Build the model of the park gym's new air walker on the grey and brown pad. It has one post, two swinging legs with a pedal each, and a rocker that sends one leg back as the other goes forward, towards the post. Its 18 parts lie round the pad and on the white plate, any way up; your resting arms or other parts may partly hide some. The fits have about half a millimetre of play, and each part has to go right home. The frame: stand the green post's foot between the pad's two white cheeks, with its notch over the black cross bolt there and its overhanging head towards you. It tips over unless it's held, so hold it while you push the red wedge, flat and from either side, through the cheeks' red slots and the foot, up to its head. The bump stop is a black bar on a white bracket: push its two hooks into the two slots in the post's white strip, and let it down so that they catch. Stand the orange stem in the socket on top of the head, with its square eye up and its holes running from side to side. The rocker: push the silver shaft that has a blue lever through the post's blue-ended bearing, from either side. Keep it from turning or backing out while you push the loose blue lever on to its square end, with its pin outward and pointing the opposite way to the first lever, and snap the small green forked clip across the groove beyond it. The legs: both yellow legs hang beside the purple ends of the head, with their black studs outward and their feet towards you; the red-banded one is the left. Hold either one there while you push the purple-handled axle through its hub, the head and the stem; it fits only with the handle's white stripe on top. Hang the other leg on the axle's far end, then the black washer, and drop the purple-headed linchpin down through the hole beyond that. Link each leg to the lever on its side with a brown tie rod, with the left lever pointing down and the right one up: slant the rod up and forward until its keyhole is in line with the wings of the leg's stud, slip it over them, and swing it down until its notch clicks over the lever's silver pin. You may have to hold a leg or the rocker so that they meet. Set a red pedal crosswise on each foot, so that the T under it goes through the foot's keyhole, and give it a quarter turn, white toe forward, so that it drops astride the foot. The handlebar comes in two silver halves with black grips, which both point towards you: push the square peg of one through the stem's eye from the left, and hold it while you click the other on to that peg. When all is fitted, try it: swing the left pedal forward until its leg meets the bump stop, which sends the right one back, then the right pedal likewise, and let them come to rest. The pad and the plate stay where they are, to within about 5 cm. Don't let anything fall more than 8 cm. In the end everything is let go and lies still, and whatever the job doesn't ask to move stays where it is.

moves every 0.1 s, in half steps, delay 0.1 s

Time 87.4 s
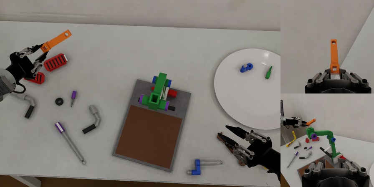C565 R559718325430535563571518569035e643630213 L430724393542535584549569446024e388618287

L543476479523528513490e489508491
L537474480523526513490
L537474480523524513490
L537474480525524512490
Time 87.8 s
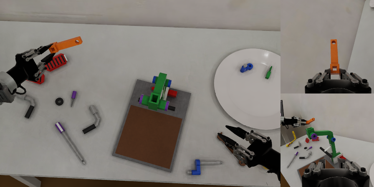C565 R559718325430535563571518569035e643630213 L438718389555526579531582452024e388618286

L541474477525526512490
L539478477525526512490
L535478480525524514490
L537478480525524514490e498506500
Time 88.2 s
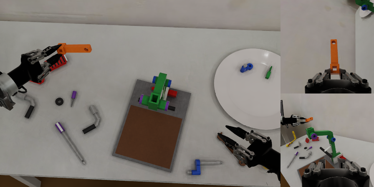C565 R559718325430535563571518569035e643630213 L446712384568517572514592464024e388619287

L537476480527524512490e498506500
L535474482527524512490
L535478478525524514490
L537474480527524512490
